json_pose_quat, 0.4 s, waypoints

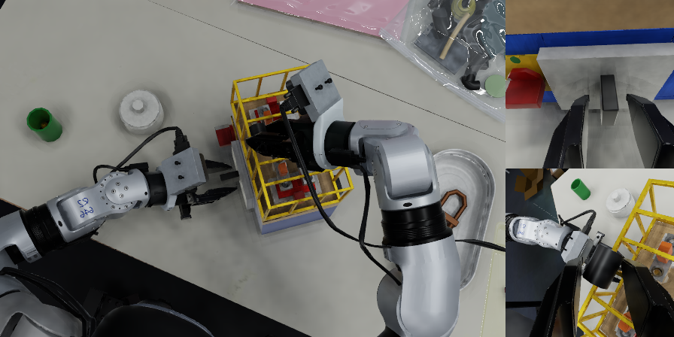R 320 21 222, -5 83 -55, 78 -31 -54, 29. L 291 63 50, 53 -73 -42, -81 -59 1, 29. Camera 101 -53 940, 24 9 -97, 37 -93 0
{"right": {"position": [0.320, 0.021, 0.222], "rotation": [0.435, -0.788, -0.395, -0.184], "gripper": 0.029}, "left": {"position": [0.291, 0.063, 0.050], "rotation": [0.246, 0.752, -0.381, 0.479], "gripper": 0.029}}

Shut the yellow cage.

{"right": {"position": [0.314, 0.032, 0.212], "rotation": [0.433, -0.781, -0.417, -0.169], "gripper": 0.011}}
